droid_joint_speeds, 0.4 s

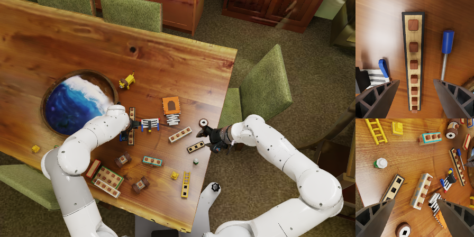R joints 42 -32 -63 -101 8 -35 27, 434 -160 171, 16 56 -81, 47 68 57, 58. L joints -23 -69 64 -76 18 -28 -21, 566 207 67, 26 1 -97, -1 100 0, 48. Camera 55 -39 1285, 41 -1 -91, -4 -100 -1

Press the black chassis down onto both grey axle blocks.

[0.00, 0.00, 0.00, 0.00, 0.00, 0.00, 0.00, 0.29, 0.29, -0.09, -0.02, 0.26, 0.06, 0.05, 0.12, 0.40]
